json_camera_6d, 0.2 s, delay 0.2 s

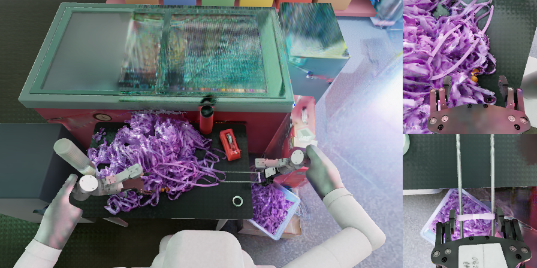R 279 203 1160, -50 41 76, 0 -88 47, 59. L -212 198 998, 70 6 71, 37 82 -43, 69. Camera 1128, 1 -47 -88
{"right": {"position": [0.279, 0.203, 1.160], "rotation": [-0.863, -0.239, -0.444, 0.000, -0.880, 0.474], "gripper": 0.059}, "left": {"position": [-0.212, 0.198, 0.998], "rotation": [0.614, -0.563, -0.553, 0.367, 0.824, -0.431], "gripper": 0.069}}

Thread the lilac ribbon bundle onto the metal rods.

{"right": {"position": [0.274, 0.204, 1.159], "rotation": [-0.864, -0.241, -0.442, 0.002, -0.879, 0.476], "gripper": 0.057}, "left": {"position": [-0.212, 0.198, 0.998], "rotation": [0.615, -0.562, -0.553, 0.365, 0.825, -0.432], "gripper": 0.069}}
